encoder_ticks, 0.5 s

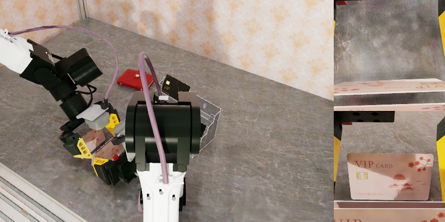R joints 31 118 28 71 -54 -16, 243 -1 45, 6 98 -20, 100 -6 1, 85. L joints -29 97 52 -20 35 53, 243 32 51, -4 -65 -76, -100 6 0, 84. Camera -122 -392 652, 62 40 -68, 54 -84 0
2402,3389,2363,2854,1437,1861,85,1713,3148,2637,1815,2443,2648,84

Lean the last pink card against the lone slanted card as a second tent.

2404,3389,2363,2854,1437,1861,82,1712,3146,2635,1828,2442,2645,82
